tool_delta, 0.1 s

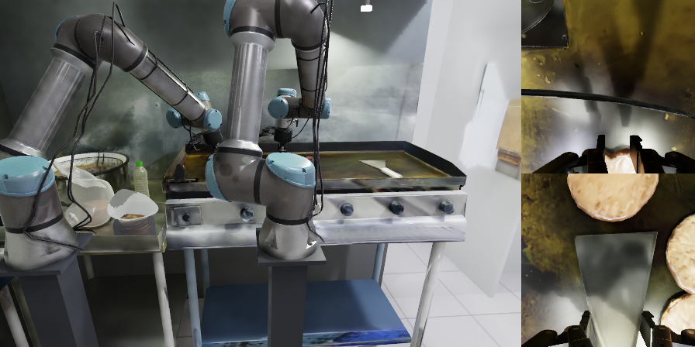R 85 432 1244, -6 100 1, 4 -1 100, 53. L -158 436 1246, 29 96 0, -2 0 100, 29. Camera 465, 0 35 94, 100 0 0

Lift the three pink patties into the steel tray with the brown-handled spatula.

R500500502500500500460 L501500503500500500501
